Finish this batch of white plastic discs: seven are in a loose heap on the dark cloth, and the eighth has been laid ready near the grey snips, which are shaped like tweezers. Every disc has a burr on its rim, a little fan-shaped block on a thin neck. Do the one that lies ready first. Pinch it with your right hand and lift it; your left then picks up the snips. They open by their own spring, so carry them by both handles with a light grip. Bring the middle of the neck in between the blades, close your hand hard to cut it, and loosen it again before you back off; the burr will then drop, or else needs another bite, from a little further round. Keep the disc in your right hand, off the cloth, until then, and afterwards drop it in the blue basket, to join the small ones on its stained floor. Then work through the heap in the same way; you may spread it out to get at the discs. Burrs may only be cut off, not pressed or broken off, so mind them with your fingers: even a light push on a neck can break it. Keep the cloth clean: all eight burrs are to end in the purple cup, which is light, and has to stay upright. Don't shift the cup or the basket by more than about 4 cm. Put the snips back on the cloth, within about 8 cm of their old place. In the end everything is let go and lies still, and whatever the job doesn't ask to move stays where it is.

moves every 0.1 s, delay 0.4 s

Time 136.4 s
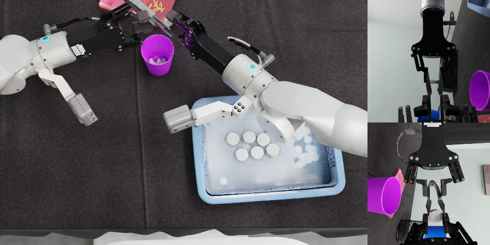C575 R501675343430517570487401511025e610622265 L491676343595492531513598487027e404635263

R521505471490500492500 L493502497494499505500
R515502477492500493500 L493500496495499504500
R513504477493500492500 L492499495494499505500
R512510472491499490500 L490502494491498507500
R510509475492499492500 L489500495492498506500
R510509476492500493500 L489500493491499507500
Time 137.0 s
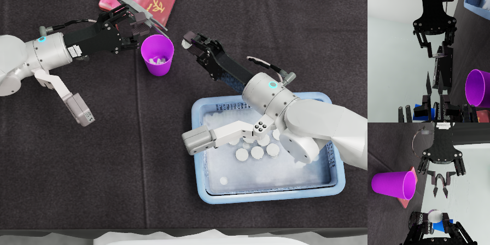C575 R510676332433530568479405521025e618617258 L489677342594498533509598481027e400632261

R512513472491500491500 L488501493490498508500
R510512475492500492500 L489500494492498507500
R510511475492500492500 L489500493491499507500
R511513472490500491500 L487501493489498508500
R509511476492500492500e505499490 L488500495491498507500
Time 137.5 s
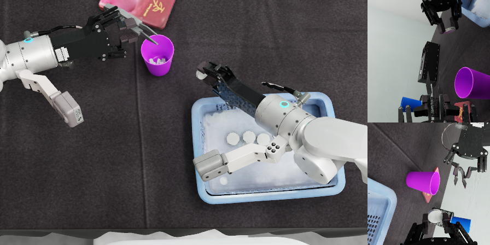C575 R517683318439552560463414536025e623612252 L483678339592516536498593463027e393625256

R509513477492499492500e503501493 L489501494491499507500
R511518473489500491500 L487502493489498509500
R508513480492500493500 L490501495492498507500
R507514481492499492500 L491503495491498507500
R509521477489499489500 L490508493488498509500
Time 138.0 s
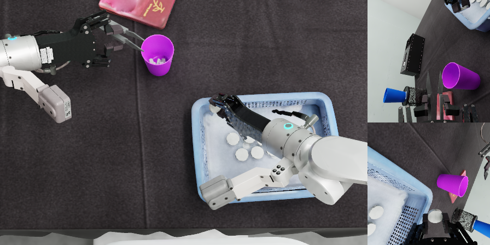C575 R523691305449570551450428549025e625610249 L478680335588534534488583446027e388618252

R504515483492499493500 L493504496492499506500
R504514485493499494500 L494507496491498507500
R508520481491500491500 L492515493487497510500
R504512488493500493514 L493515492486498510500
R499502496496499496509 L494516493486498510500
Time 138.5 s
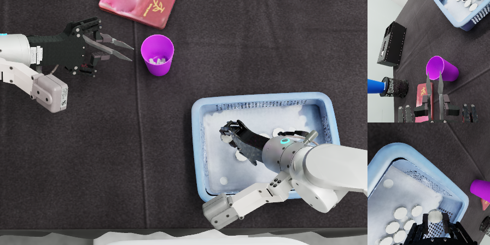C575 R528700294462584538440446559025e624610251 L472682332581551529480570431027e387613251

R499492503494499494505 L493516494486497511500
R500485505490500490500 L493516494485497511500
R498473515492500491500 L495513495488498509500
R496466521494499492500 L496511496491499508500
R497464523494499492500 L495511496490499507500
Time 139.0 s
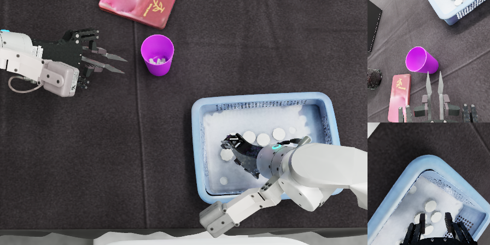C575 R531705288474593525434464566034e620609257 L468691328568571517474544414027e388612254

R497475517497499496500e490489513 L498507498494499504500e505505506
R497486511 L496509498492498506500e507506508
R499492502 L494515493487497509500
R499492501 L495515494487497510500
R499491501 L495514495488498509500
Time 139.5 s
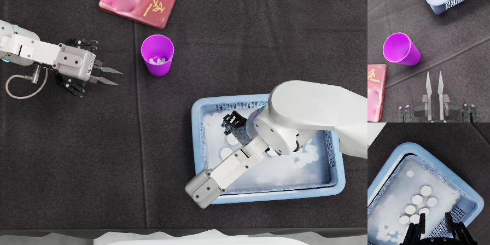C575 R531692295488599511430484570034e614603266 L465697326558581504473524407027e392612260

R499491501 L497515498493499505500
R499491501 L500516500
R499492500 L500515499
R499492500e499489501 L500512499
R499491501e498488501 L500507500500500500517
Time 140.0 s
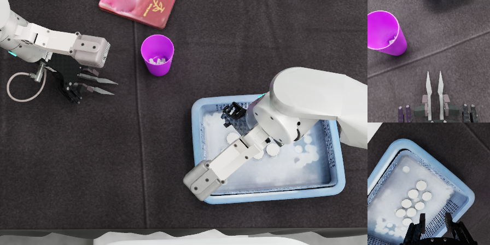C575 R531688295488599511430484570034e613600267 L462704323546588489475501403027e397614265

R500491502 L501503499500501500517
R499492500 L498494501500501500511
R499492500 L495488501
R499492501 L494476502
R499493501 L495466502e492480496
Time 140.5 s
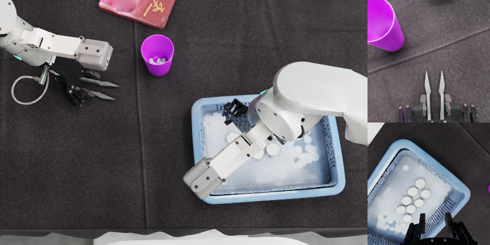C575 R531685295488599511430484570034e613597266 L462709323546588489475501403041e398615266

R499494500e498490501 L496465503e493479496
R499496500e498489501 L496480502
R500497501 L497484501
R500497500 L498482500
R499497500 L499481502
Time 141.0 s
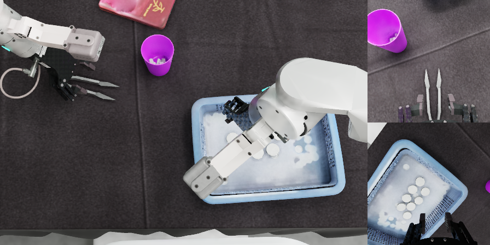C575 R531682295488599511431484570034e613596266 L459697323546588488475501403043e396611265

R500498500 L499485501
R500498500 L499488500
R499498500 L499490500e499488500
R499498500e497492502 L500491501e500487501
R499497500e497491501 L498492501
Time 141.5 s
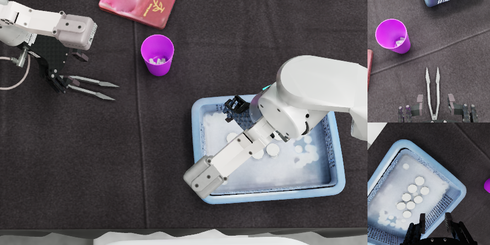C575 R531681295488599511430484570034e613593266 L458689324546588488475501403043e394606264

R500498501 L500492500
L500492500
L500495500
L500497500
Le501493501
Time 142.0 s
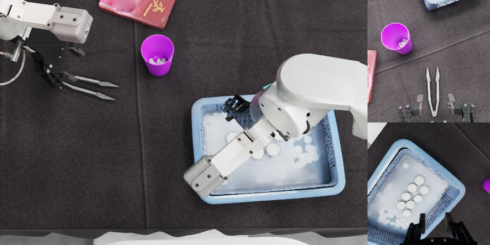C575 R531680295488599512430483570034e613591266 L458685324546588489475501403043e394602264

Le501494501
hold
hold
hold
hold
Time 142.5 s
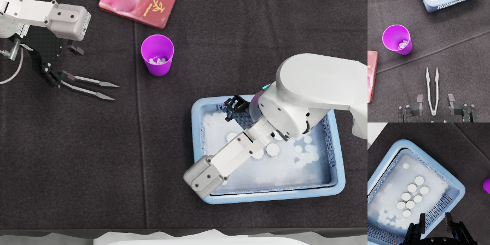C575 R531680295488599511430484569034e613591266 L458684324546588489475501403043e394601263

hold
hold
hold
hold
hold
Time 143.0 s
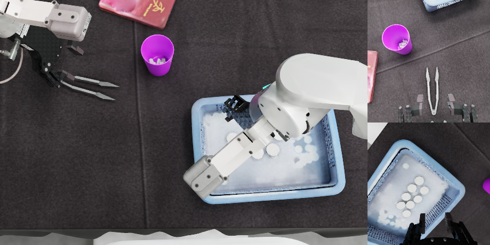C575 R531680295488599511430484569034e613591266 L458684324546588489475501403043e394601264

hold
hold
hold
hold
hold
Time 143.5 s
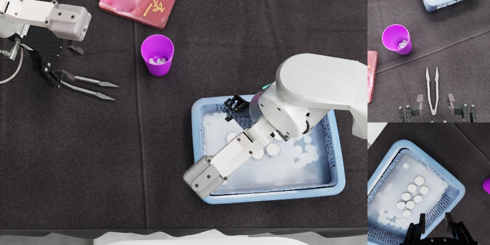C575 R531680295488599511430484569034e613591266 L458684324546588489475501403043e394601264

hold
hold
hold
hold
hold
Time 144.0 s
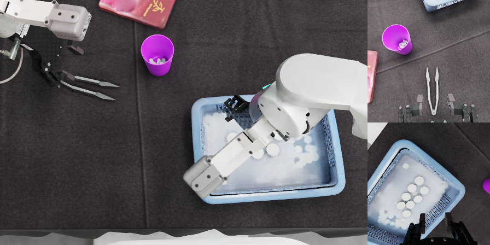C575 R531680295488599511430484569034e613591266 L458684324546588489475501403043e394601264

done
